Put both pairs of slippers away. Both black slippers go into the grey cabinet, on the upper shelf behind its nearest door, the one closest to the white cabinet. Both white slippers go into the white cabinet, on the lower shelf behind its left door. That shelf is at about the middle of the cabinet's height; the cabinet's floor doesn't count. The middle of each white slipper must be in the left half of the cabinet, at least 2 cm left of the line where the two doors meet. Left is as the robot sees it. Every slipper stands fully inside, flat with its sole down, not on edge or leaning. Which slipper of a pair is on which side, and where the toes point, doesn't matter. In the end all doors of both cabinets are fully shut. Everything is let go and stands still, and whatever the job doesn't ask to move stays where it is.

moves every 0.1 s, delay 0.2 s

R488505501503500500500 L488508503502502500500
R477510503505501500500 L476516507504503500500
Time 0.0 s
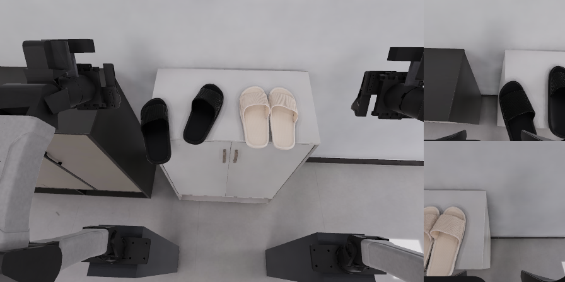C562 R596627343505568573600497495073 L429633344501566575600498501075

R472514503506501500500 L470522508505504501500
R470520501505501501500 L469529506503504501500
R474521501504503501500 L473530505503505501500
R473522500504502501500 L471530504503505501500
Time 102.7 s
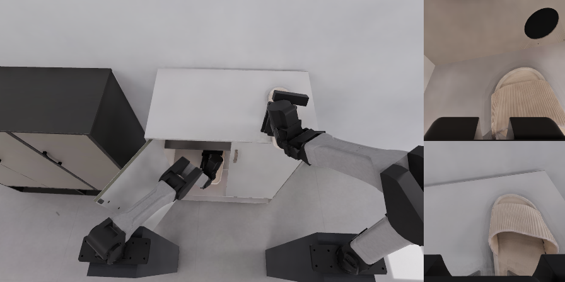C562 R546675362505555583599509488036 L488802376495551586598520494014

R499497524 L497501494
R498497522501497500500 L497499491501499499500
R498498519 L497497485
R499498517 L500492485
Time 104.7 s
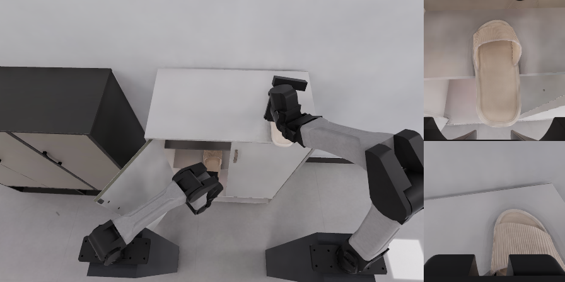C562 R547674375504554584599510489005 L494801337509565576600496492046

R464482493502503500496 L494528494496502504500
R463489493502504499496 L495518500495502504500
R465496495502506498496 L500509507497503503500
R470498496502507497496 L500505511497502503500
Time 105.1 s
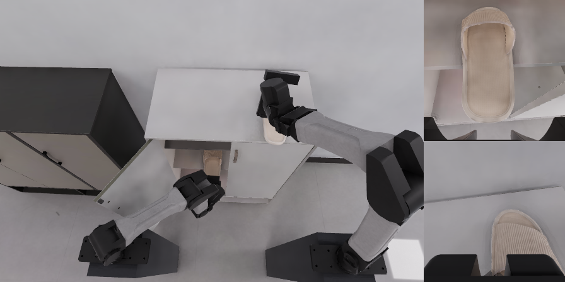C562 R537669374502555583599511491004 L496810335512564576599493490046

R475496498503508497496 L497505508497502504500
R473491500505507498496 L494507505496503505500
R469487501506507499496 L493508504496503506500
R467486502506506499496 L494507505497503506500
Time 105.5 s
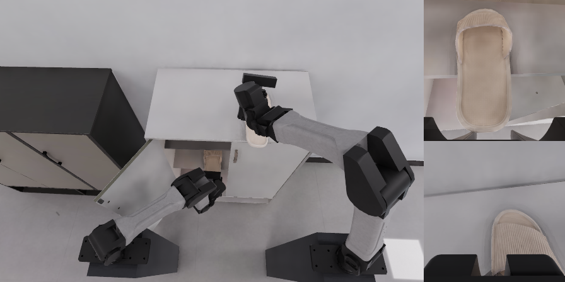C562 R525671373502557582599510491004 L499810340513564576599491491046

R470493501506505499496 L495507509497503506500
R476502499504504498496 L496506512497503505500
R491509499503505497496 L496506514497502505500
R501512501503506497496 L495506514497502505500
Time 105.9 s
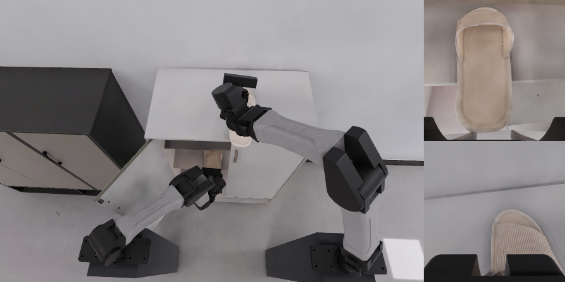C562 R511671373501555584599511492004 L499810344512564576599492491046

R505506502503505499518 L497505515497502505500
R506505502503505499518 L498504515497502504500
R506504501503505499517 L497505508497503504500
R506503501503505499500 L495505500497503504500
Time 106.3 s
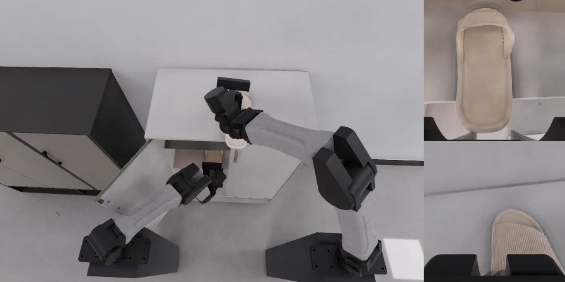C562 R508673373502554584599509492004 L500810352512564576599491492046

R507501496503505499500 L494502487498503504500
R507500492503505499500 L494498477499502503500
R506498484502504498500 L494488470498503504500
R504493479502503499500 L500473473500503503500
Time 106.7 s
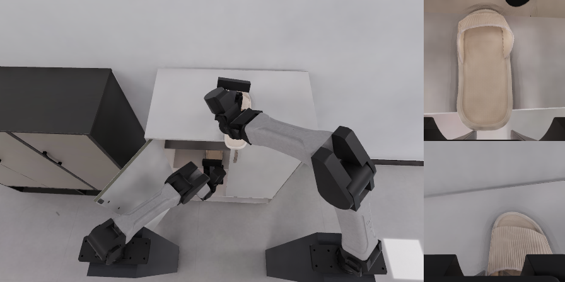C562 R508674373503553584599510490022 L499811354512564576599491492046

R505486473502503499500 L515451488503504501500
R506483467 L526435503506504498500
R507482470 L528438512507503496500
R515469469501502498500 L523438508506503497500
